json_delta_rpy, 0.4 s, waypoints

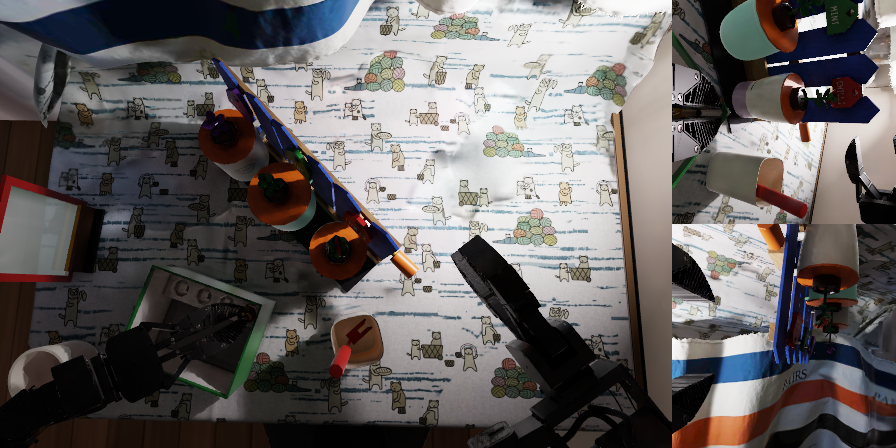R 199 -117 227, 81 58 -11, 4 15 99, 64. L 111 165 122, 41 -81 -42, -89 -46 1, 5. Camera 157 24 691, 15 2 -99, 2 -100 -1

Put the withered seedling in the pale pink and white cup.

{"right": {"grip": 0.60}, "left": {"position": {"x": 0.4, "y": 0.2, "z": 53.7}, "grip": 0.00}}
